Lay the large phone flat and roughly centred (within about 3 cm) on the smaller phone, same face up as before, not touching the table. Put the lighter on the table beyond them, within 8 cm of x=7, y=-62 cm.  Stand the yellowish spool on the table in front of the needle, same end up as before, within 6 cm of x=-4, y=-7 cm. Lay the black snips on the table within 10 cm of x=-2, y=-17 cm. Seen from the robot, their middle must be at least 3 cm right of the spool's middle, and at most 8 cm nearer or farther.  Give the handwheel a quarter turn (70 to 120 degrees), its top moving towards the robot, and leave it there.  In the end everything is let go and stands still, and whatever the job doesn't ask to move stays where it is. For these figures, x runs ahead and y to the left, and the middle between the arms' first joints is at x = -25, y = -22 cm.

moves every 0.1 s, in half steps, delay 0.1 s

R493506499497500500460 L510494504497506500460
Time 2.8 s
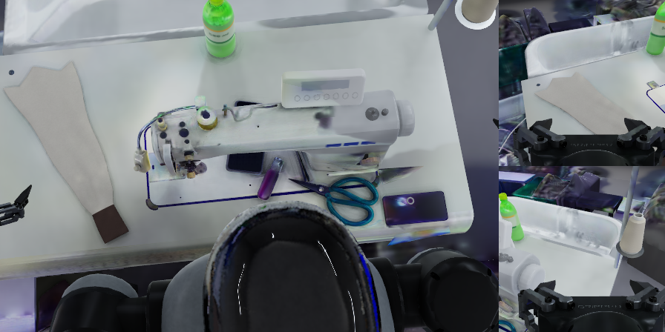C576 R615740335461559571588500548102e627704194 L385777312522559578596501472102e423747185

R486512498497500500460 L520488508496512499460
R480514495497498500460e504462496 L526484510494514500461
R483512495497498500461e507452495 L519492506496510502480e460462488
R484516494496498499473 L519490506496512502492e455454484
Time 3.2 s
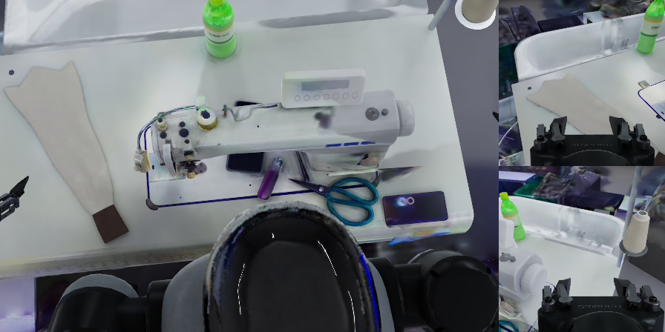C576 R613742335461560570588501548056e627701194 L388774314527561574594500465059e418745186

R481514494496498499485 L521492503494514500500
R478516494e504468501 L524488506494514500500
R478518494496500502500e506464503 L524490506494514500500e453460501
R477520493494498500500 L524486509494516500500e448450501
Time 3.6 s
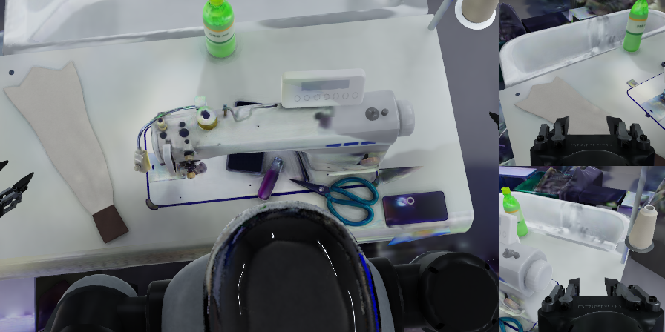C576 R610745334461562569588502548035e628695193 L393772315534563570590499457055e409738185

R477518495494498500500 L523490507493514502500
R477518493 L523490507494514503500
R477518493494498500500 L527488506496516502500e457456509
R477518493e504484504 L526486507494514500500e451448509
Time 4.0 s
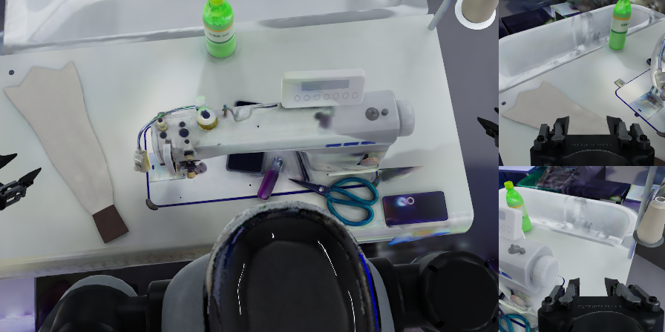C576 R605749332460564566587504549035e628693194 L399769318541566563584498446055e399730187

R476518494496498499500e504484504 L522488506493514502500
R481514494 L512492505496508502500
R483512495497498500500 L512492505497508500500
R481516494496500502500 L519490506496512502500e464454513
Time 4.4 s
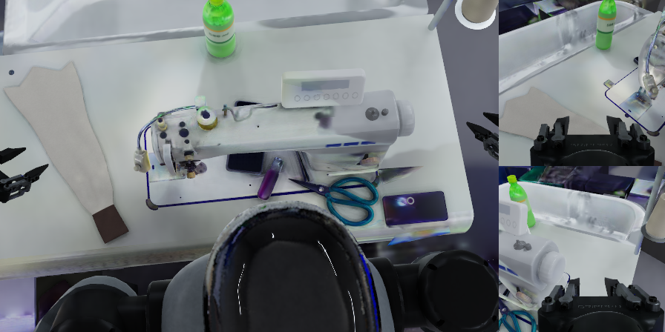C576 R602751332460566564587504549035e629691194 L402767319545568558580497441055e392723190

R477518493494498500500 L524486509496514502500e456444519
R476518491 L522488506494514503500
R476518491497498500500 L522488509494514503500
R484512494 L513492506496508502500
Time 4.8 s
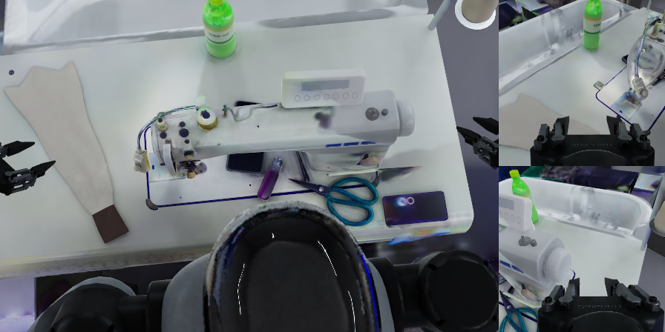C576 R597755330460567562586506550035e629691195 L407764320550571550574496432055e385715194

R486512495497500500500 L513492506497508500500e475462518
R481516494496500499500 L520488508496512502500e469452526
R473518491494498500500 L519486509496516504500
R473518491 L522486509496516502500
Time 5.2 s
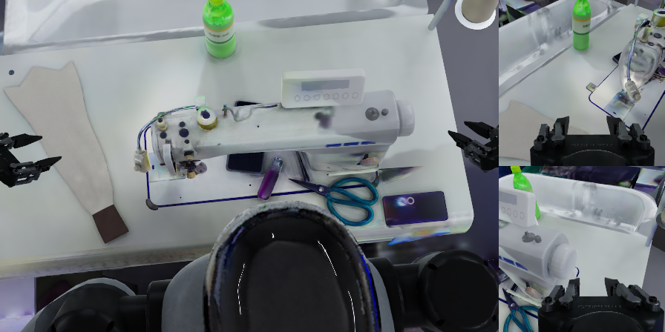C576 R595758329460569561587507550035e630691195 L410762322552573545569495428055e380709199

R477518493497498500500 L519486509496514502500
R476518491496498499500e506490508 L520486508496514502500e475462534
R476518491 L522486509497514503500e476460535
R473520489496498502500 L519488509496514504500
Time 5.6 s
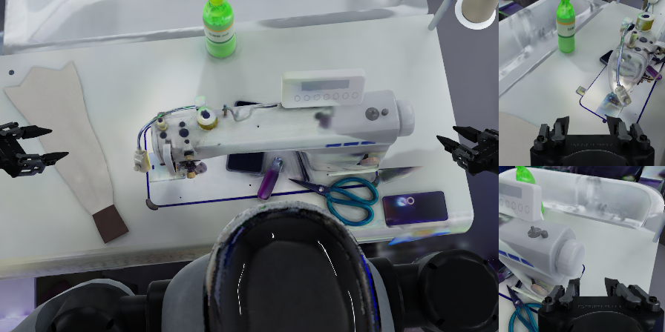C576 R591761328460570559586507550035e631690196 L415759323556574537561494421055e375703206

R475520488496498502500 L520486508497514503500
R478516491 L517488508497514503500
R477516490497498500500 L519488506499514501500
R477518490497498500500 L519486509499516501500
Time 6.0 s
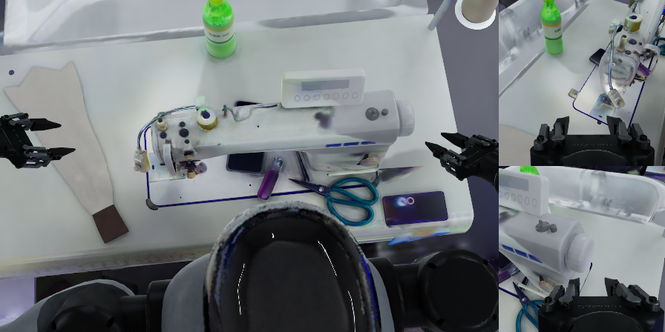C576 R586765326459571557586509550035e631689197 L420756325558576529551493414055e371698214

R475518488496498502500 L520486508499516501500e486472539
R477518487 L519486509499516501500e488472537
R478518488497498500500 L516490506499514501500
R478518488 L516490506499514501500
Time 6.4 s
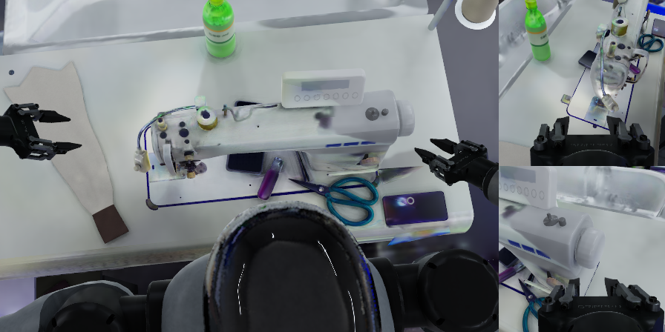C576 R582768324458572555586511551035e632689198 L423754326560577522542493410055e369694221

R478518488497498500500 L519490503499514501500
R478518485 L519488506501514501500
R478518485 L519488506501516501500
R478516485497500500500 L517488505501514501500
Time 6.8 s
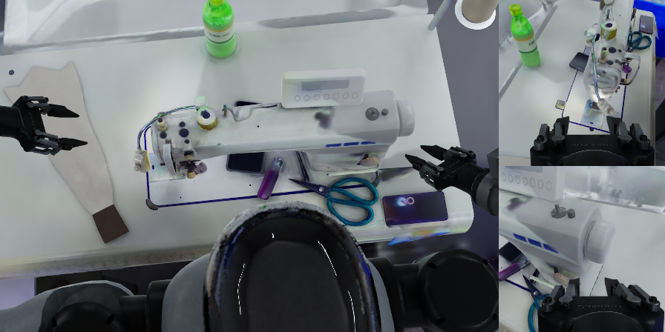C576 R578772322458573554585511551035e633689199 L427752327561578515533493406055e367691227

R479516484496500502500 L516488506501514501500
R479518484 L517488505500516500500
R479518484 L519486506500516500500
R477518484499498501500 L519488506503514500500
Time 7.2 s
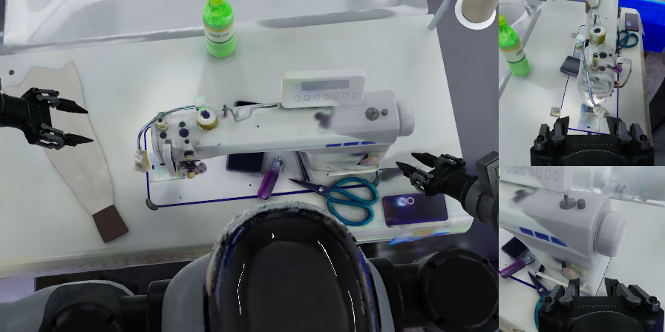C576 R575775319458574553585512551035e633688199 L431750328562578509522493403055e367689234

R480516487 L516490506503514500500
R481516485499498501500e497512497 L517490505501514499500
R479518484497500503500e495514493 L519490506501516499500
R478518485 L517490505501516499500
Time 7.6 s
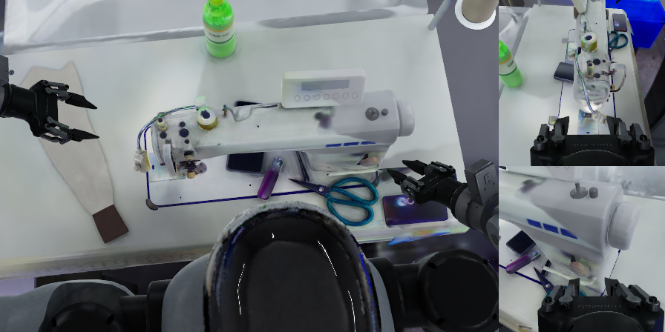C576 R571779316457574552585514551035e633689199 L435748329563578503512495401055e366687239

R480518487 L517492505501516499500
R481514488 L516494503501514499500
R481516488500500503500 L519494503501514499500
R478518488 L519494503500514497500
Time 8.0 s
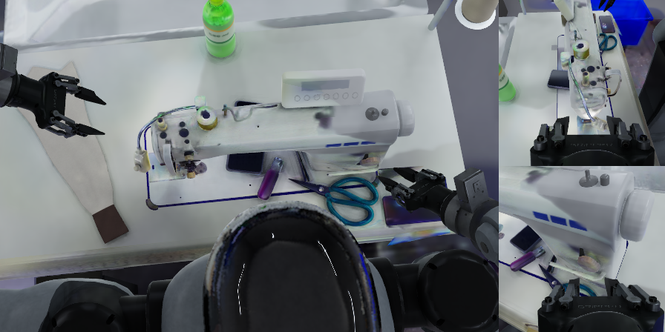C576 R567782314456574552585515550035e633690199 L439746330563577498500497400055e366684246

R478520488 L520494505500514497500
R478518488499500501500 L519496506501514499500
R478514488e499514499 L517496505501514499500
R478516491500500503500e499516499 L517494505500514497500
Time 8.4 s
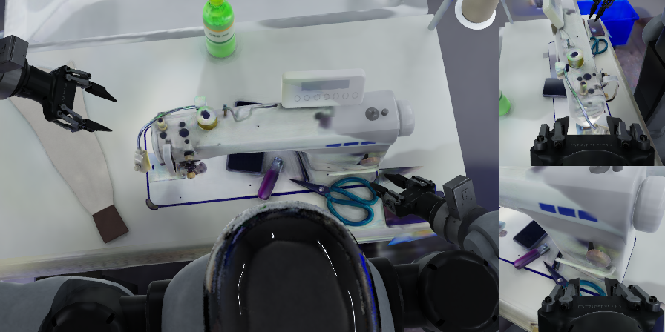C576 R564786311456574552585516550035e634691201 L443745330564576492490498401055e367682252

R478516494500502503500 L519494506500514497500
R480520492499504501500 L520496508501516499500
R478520491 L520496505501516499500
R477516493 L517494505500514497500
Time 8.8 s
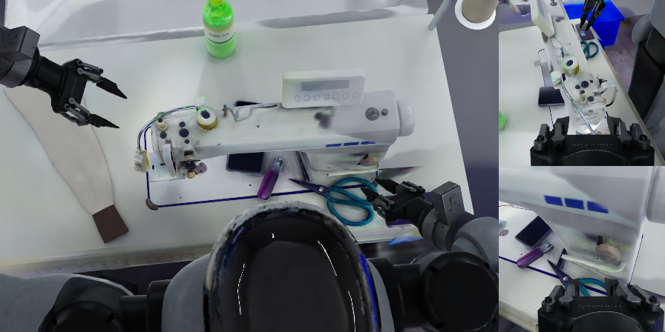C576 R560790310456573552586517548035e634694201 L447744331564575485479499402055e369680259

R476514494500502503500 L519496506500514497500e510474533
R476516497500504503500 L520498508501514499500e513468536
R476518494500504500500 L519496509501514499500
R476518497500504500500 L519496509501516499500
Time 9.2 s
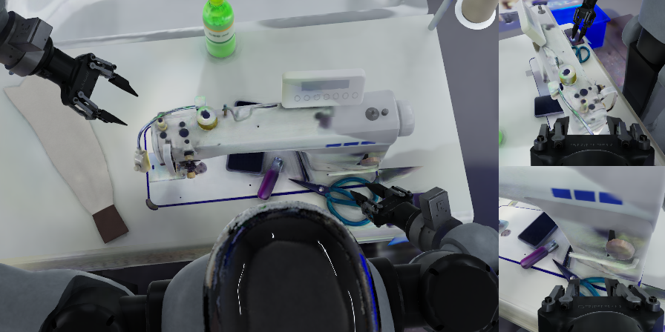C576 R555793309457573553587518546035e635697204 L451743332563574479469500405055e371675266

R476514497e509518519 L517498508500514500500
R476512500500504500500e508522518 L522498506499514499500
R474516498500508500500 L523498507500514497500e522470539
R469514499500508500500 L522500509501516499500e525464541
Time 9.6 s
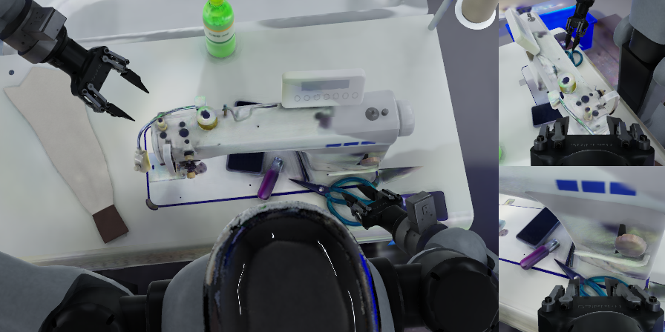C576 R551797309459573555589517543035e636702207 L456742334562573472458500409055e374673274

R470512500500506500500 L517500510501514501500
R472510501500504500500 L519498509500512500500
R475510501500506500500 L522500509500514500500
R473508503500508500500 L523502507501516501500e532470540
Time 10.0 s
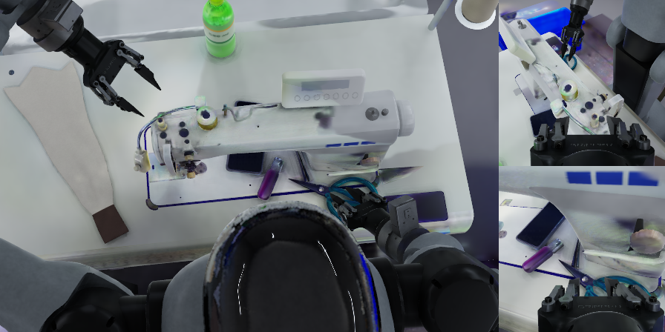C576 R545800309463574557591517538035e634712207 L460742335558574465448501415055e380667282

R473508500500508500500e487540505 L523502507501514501500e533464538
R475506501501508499500e490536508 L517502510501512501500
R475506501501506499500 L516502509500510500500
R477504501500504500500 L516502506500510500500
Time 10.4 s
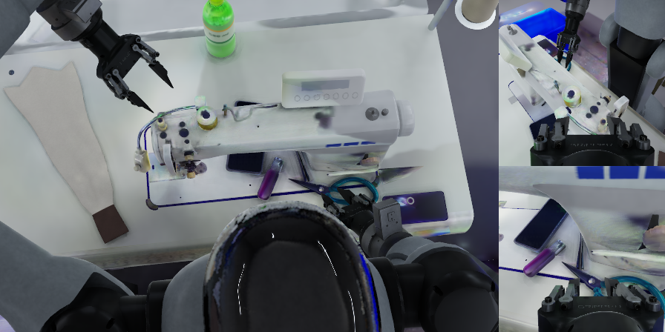C576 R541801309467574559593515533035e631718207 L465742337555574461441501419055e385663289

R483504501500504500500 L516502506500508500500e529470524
R487504499500504500500 L514502505500508500500e532464521
R489504498500504500500e498516509 L507504507501506501500
R490504499499504499500e501516514 L510502507501504501500
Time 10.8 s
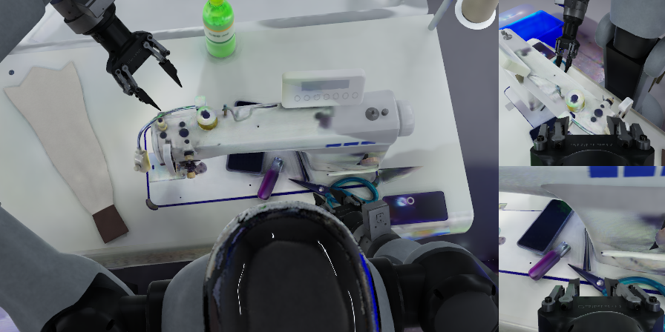C576 R538802309469574560594515530035e628724206 L468743337552574458436501423055e390659293

R489502498499504499500 L512502505501504501500
R489500498 L510502504501506499500e525474514
R489500498e499510507 L510504504e528470514
R492500500501502499500e502510513 L506504505501504501500
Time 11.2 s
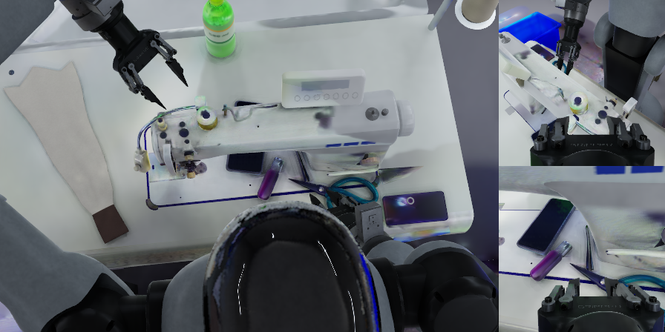C576 R536802309471574560595515528035e627727207 L470743338551574456433502426055e394656296

R492502500 L507502504501506501500
R490502499500502500500 L507502504
R493502499500504500500 L509502502500504500500
R491502498 L510502504500506500500e523484513
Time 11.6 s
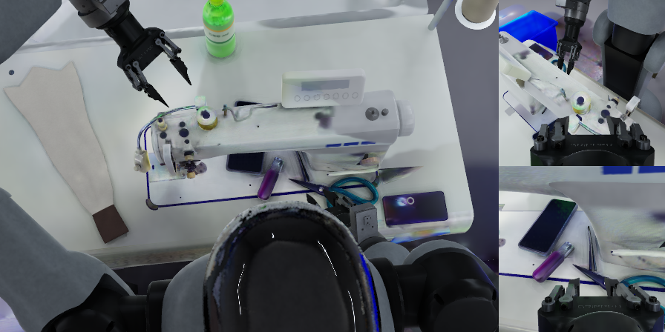C576 R534802309472574561595514526035e626729208 L471744339549575456431502428055e396654298

R491504498500504500500e501512514 L510502504e528480514
R493504499e504514517 L506502505501504501500
R491502498499502499500 L506502505
L506500503
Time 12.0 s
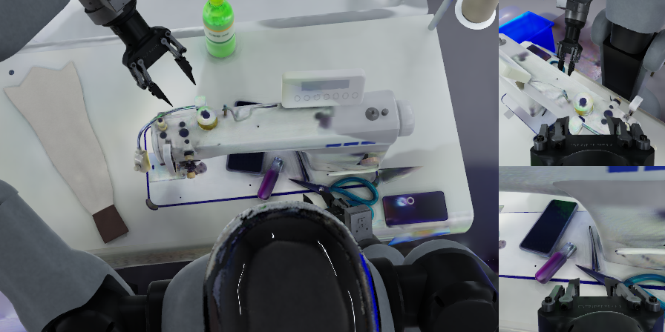C576 R533803308474574562596514524035e626731209 L473744339548575454429503430055e400652300

Re503502506
Re507498507
hold
hold
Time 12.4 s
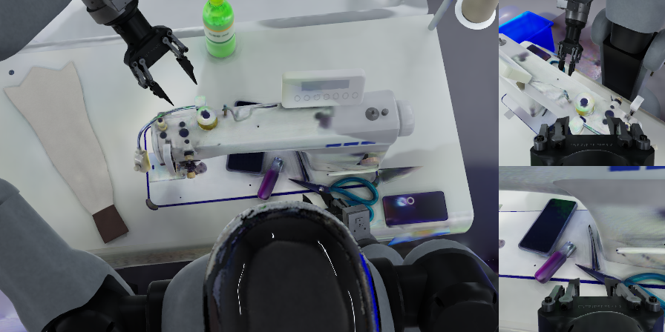C576 R533803308475575561596513523035e625733210 L473744340548575454428503430055e400651300

hold
R499506510 L507506495501498501500
R500512521501502499500 L512514492501494501500
R500516527 L512516487502494504500
R501516525503504497500 L506516487502494504500
